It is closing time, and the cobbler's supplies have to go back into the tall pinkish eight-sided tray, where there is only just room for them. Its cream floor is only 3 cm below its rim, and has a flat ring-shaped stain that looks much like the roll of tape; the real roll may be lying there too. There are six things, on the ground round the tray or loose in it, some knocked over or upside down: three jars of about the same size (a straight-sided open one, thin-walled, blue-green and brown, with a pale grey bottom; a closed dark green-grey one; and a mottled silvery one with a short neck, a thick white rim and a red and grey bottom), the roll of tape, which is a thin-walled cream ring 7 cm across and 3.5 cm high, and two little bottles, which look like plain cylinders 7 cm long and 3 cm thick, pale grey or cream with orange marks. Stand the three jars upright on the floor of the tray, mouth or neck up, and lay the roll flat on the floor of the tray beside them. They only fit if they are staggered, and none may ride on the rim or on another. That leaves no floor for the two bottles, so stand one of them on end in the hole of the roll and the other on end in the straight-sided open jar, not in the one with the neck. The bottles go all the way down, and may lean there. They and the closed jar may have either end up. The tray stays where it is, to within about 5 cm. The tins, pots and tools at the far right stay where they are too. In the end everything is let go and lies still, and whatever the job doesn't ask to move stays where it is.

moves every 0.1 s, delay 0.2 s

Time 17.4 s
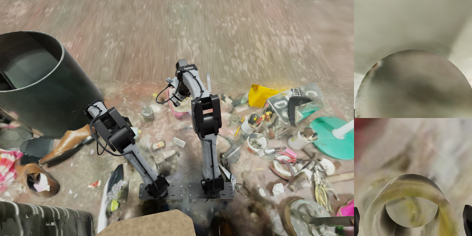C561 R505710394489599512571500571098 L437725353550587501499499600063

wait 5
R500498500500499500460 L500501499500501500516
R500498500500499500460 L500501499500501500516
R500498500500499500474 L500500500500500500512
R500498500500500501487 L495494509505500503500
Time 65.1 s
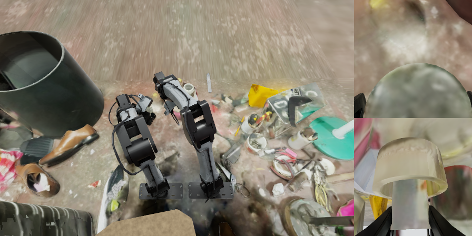C561 R514699386555577533449499586032 L459717379531577556587500451090

R500501500500501500508 L500500500500500499476
L500500500500500500485
L500500500500500500485
L500500500500500500485
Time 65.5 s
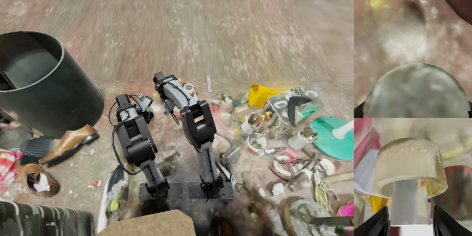C561 R514699386555577533449499586043 L459717379532577556587500451064

R498487499
R497473497
R497466493 L500485500
R499467486 L500471500
R505475483497499498500 L503457501
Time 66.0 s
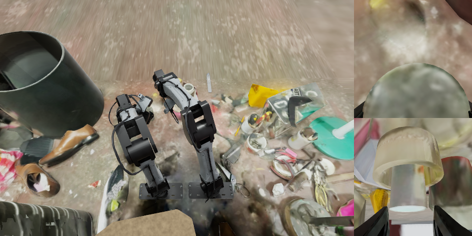C561 R514693387554577534450497587043 L459717379532577556587500451064

R510476484 L506443504
R514473489 L508432507505501501490
R512477492 L507441507506501501490
R520480486 L512445507505500501490
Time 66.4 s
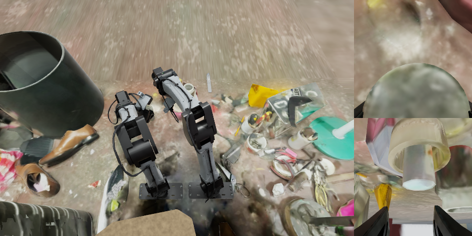C561 R515688383555577532450500587043 L461709378533579552587496451064

R527483480 L518449507503500500490
R534482475 L523444509504500500490
R525482483 L517447509506500501490
R523483483502498501500 L518446510507499502490
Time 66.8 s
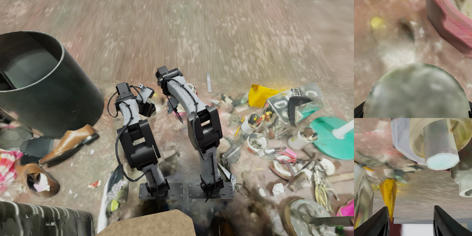C561 R522684377556577530451502587043 L466700380534579550586495450064

R524487481 L521448511506499502490
R530487475 L528446514505499502490
R523487481 L521451511506499501490
R522485483502498501500 L522455512506498501490
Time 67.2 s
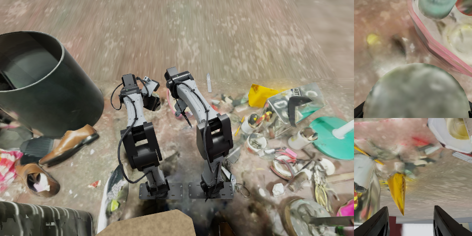C561 R531680370556577530451501587043 L473691383534580550586496449064

R521487482501497500500 L526461512505497501490
R524489478 L530460515506497501490
R519490484 L525463514507498501490
R514491488 L519474514506497500490
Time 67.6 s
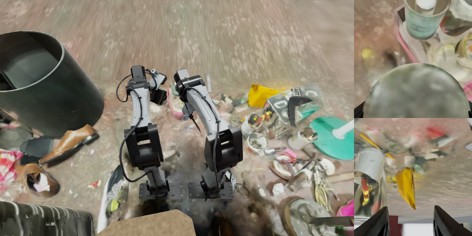C561 R539676363556577531451500587043 L483684386533580550586496449064

R510494492 L514484514505497501490
R509496491 L514488515505497501490
R509495492 L515487517507498501490
R506495494 L510483517508498501490
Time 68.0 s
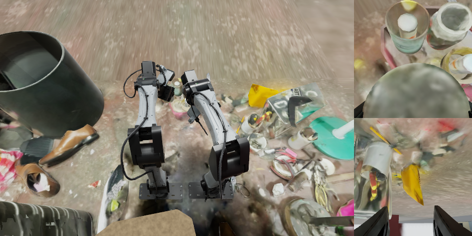C561 R543673359556577531451500587043 L490683388533581549586495450064

R503497497 L505483516509498501490
R501499499 L503486515509498501490
L503488515509499501490
L504490514508500500490
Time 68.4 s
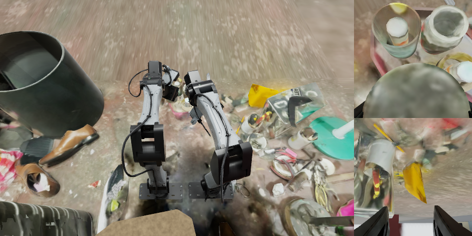C561 R544672358556577532450500587043 L493684389532581550587496450064

L504493512507500500490
L504494512507500500490
L504492511507500501490
L503489510507500501490
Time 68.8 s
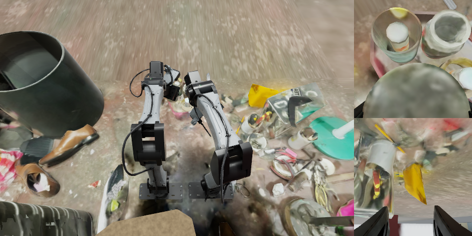C561 R545672357555577532449501586043 L494686390532580550587496450064

L501486510507499501490
L500486509507499501490
L499486509507500501490
L500486509507500500490
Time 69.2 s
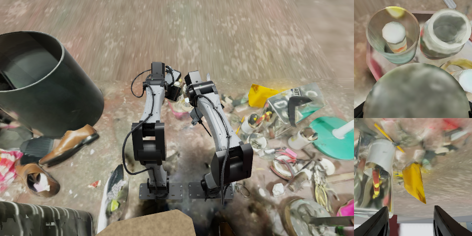C561 R545672358555577532449501586043 L495687391532580550587496451064

L500487508506500500490
L500488505505500500490
L500490503504500500490
L500491502
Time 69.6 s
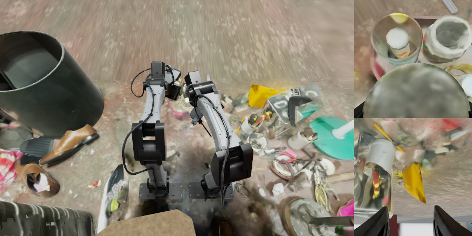C561 R545672358555577532449500586043 L495685392532579553587498451064

L500492501
L500493500
L500493500
L500493499
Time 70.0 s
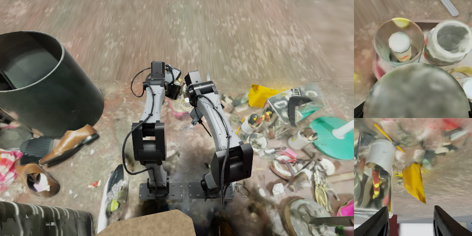C561 R545672358555577532449500586043 L495685393532578554587499451064

L500494500
L500495500
L500497500
hold
hold
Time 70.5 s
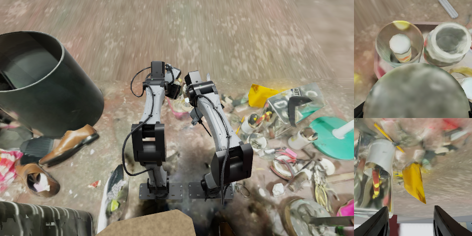C561 R545672358555577532449500586043 L495684393532577555587499451064

L502504501
L504509502
L506514503
L506520502
L505527500
L504530500
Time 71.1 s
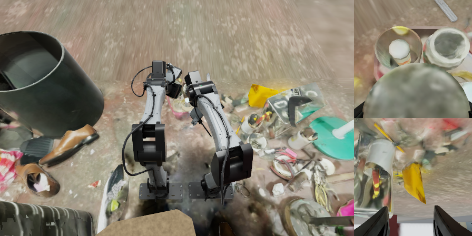C561 R545672358555577532449500586043 L497684394532576557587500450064

L503530501
L503529502
L501526501
L501527501
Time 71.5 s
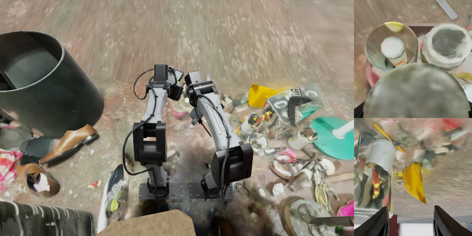C561 R545672358555577532449500586043 L498688394532575557587501450064

L501528500497500500490
L501531500496500500490
L501530499495500500490
L501530499495500500490
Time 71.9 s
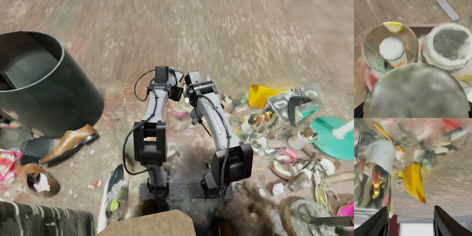C561 R545672358555577532449500586043 L498690394532575558587501450064

L501531499495500500490
L501533499495500500490
L501531499495500500490
L501528499495500500490
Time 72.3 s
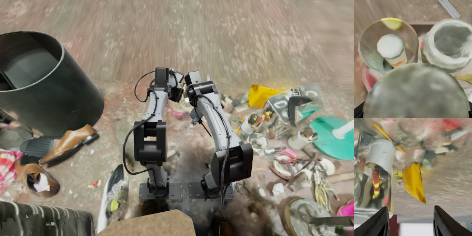C561 R545672358555577532449500586043 L498692395532574558587501450064

L501526498495500500490
L501525498495500500490
L501525498495500500490
L500525498495500500490
L500522498496501500490
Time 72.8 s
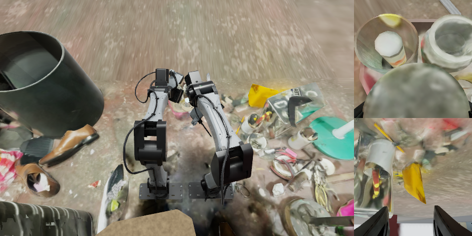C561 R545672358555577532449500586043 L499693395533574558587501450064

L500514498497500500490
L500504499
L500503498
L500503498
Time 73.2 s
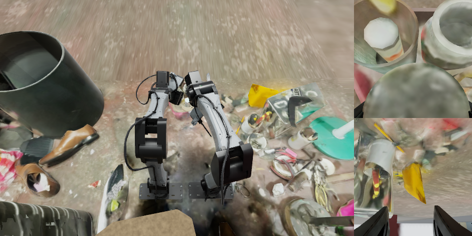C561 R545672358555577532449500586043 L499698395533576556587500450064

L500503498
L500503498
L499503498
L500503498
L500503498
L500502498
L499502498
L500502498
L499502498499500500514
L499502498499500500509
L499502498499500500506
hold
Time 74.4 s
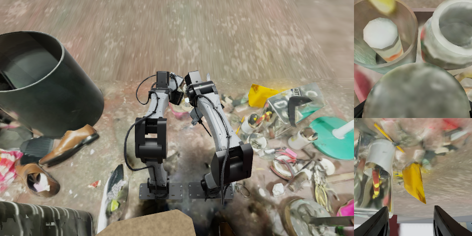C561 R545672358555577532449500586043 L499698394533576556587500450074

hold
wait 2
L498488496
L497476492
L495468489
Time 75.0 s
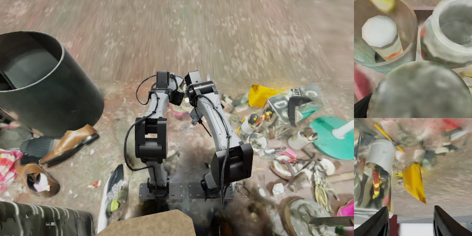C561 R545672358555577532449500586043 L499699394533577555587499450072

L493459489
L487451481504500501500
L484448473504501501500
L486457475504501501500
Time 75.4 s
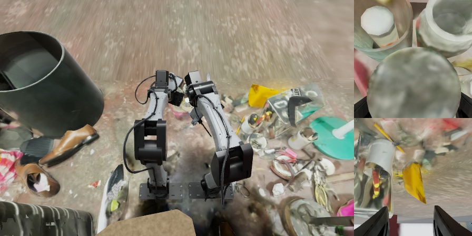C561 R545672358555577532449500586043 L497694390532579553587497451072

L491467481504502500500
L495478487503502500500
L496484490502503500500
L496484491502502501500
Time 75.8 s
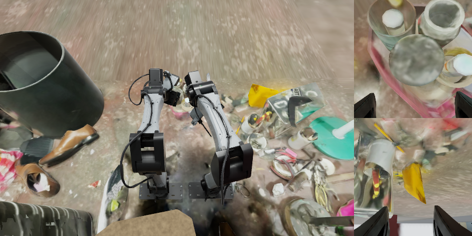C561 R545672358555577532449500586043 L493686384532578554588498452072

L496482491503502501500
L497482492504502501500
L497482495505502501500
L498484497505502500500
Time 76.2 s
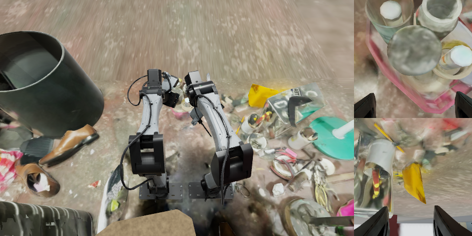C561 R545672358555577532449500586043 L492685382532579552587497451072

L499487498504502500500
L499488498504502500500
L499488498504501501500
L499489498503501501500
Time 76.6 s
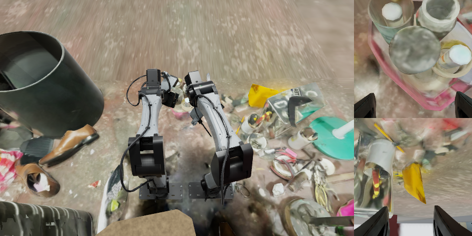C561 R545672358555577532449500586043 L492684381532578553587498451072

L500492499
L500497500
hold
L500498502
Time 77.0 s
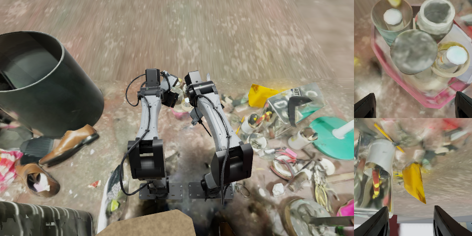C561 R545672358555577532449500586043 L492682380532577555587500450072

L499498502
L499498502
L500498502
L500499502
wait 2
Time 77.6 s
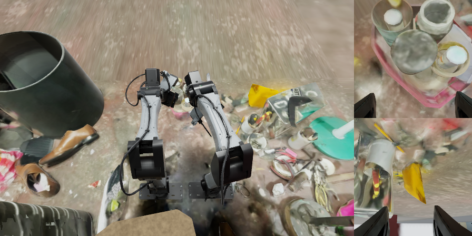C561 R545672358555577532449500586043 L491681381532577555587500450072

hold
hold
hold
hold
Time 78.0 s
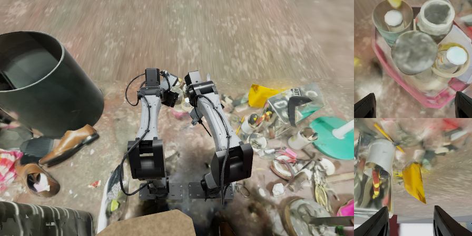C561 R545672358555577532449500586043 L491681381532577555587500450072

hold
hold
hold
hold
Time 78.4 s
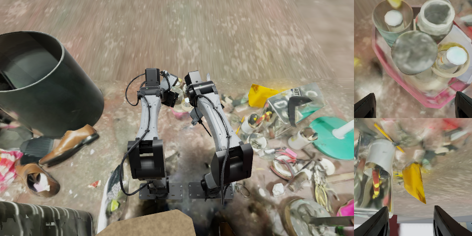C561 R545672358555577532449500586043 L491681381532577555587500450072

hold
hold
hold
hold
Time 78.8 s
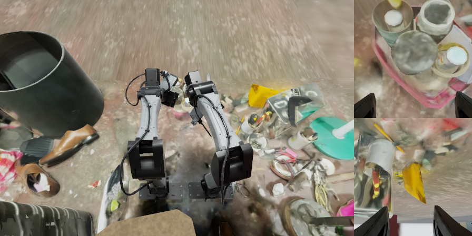C561 R545672358555577532449500586043 L491681381532577555587500450072

done
